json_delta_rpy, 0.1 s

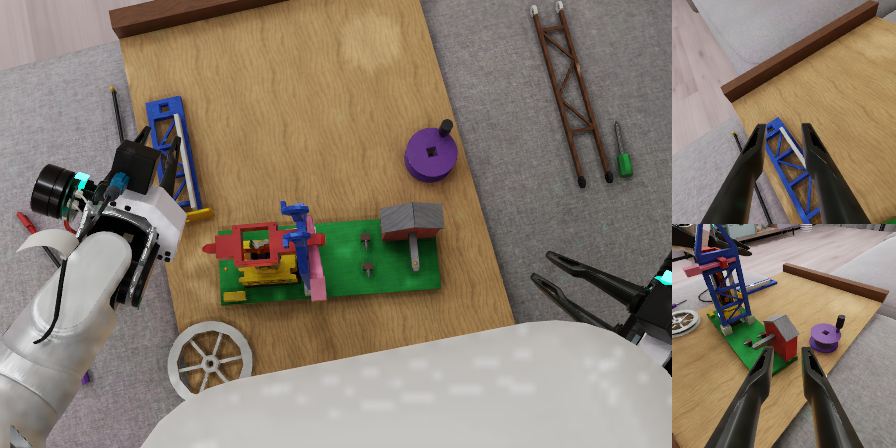R 208 -185 154, 72 65 -25, 67 -74 0, 18. L 404 140 124, 83 -33 -44, -45 -86 -21, 23. Camera 163 17 781, 19 -4 -98, -20 -98 0

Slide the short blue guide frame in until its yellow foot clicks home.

{"left": {"position": {"x": -0.4, "y": -0.1, "z": -1.2}, "rotation": {"roll": -0.1, "pitch": 0.3, "yaw": 0.2}, "grip": 0.61}}
